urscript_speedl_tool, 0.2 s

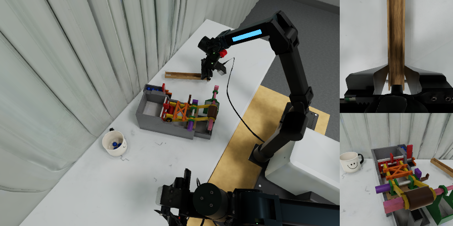R 166 826 732, -24 97 2, 9 0 100, 30. L -34 593 73, -84 52 13, -16 -1 -99, 44. Camera 874, -1 86 52, 100 1 0

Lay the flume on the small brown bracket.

speedl(in_tool([-0.080, 0.078, -0.019, 0.35, 0.01, -1.45]), a=5) # right
rq_move(255) # right
speedl(in_tool([0.000, 0.000, 0.000, 0.00, 0.00, 0.00]), a=5) # left
rq_move(118) # left
